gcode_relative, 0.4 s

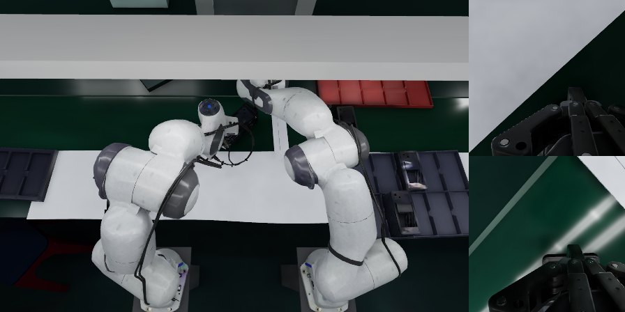R 680 -60 41, -8 7 -99, -72 -69 1, 0. L 504 103 41, 6 -5 -100, 71 71 1, 1. Camera 2 39 1184, 36 0 -93, 1 -100 0

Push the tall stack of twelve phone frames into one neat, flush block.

T1 G91 G1 X-7.5 Y7.3 Z0.3 A0.0 B0.0 C0.0 S0.0
T2 G91 G1 X5.7 Y-5.3 Z-0.2 A-0.3 B0.0 C-0.3 S0.5
